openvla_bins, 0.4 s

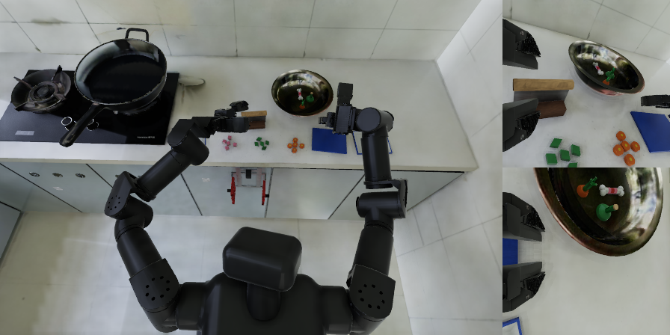R 328 -191 1153, 7 -14 99, 99 11 -6, 29. L -17 -205 1082, 56 -29 78, 7 95 30, 42. Camera 961, 0 -47 -88

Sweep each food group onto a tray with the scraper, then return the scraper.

128 128 128 128 128 128 94 134 125 140 128 127 128 132
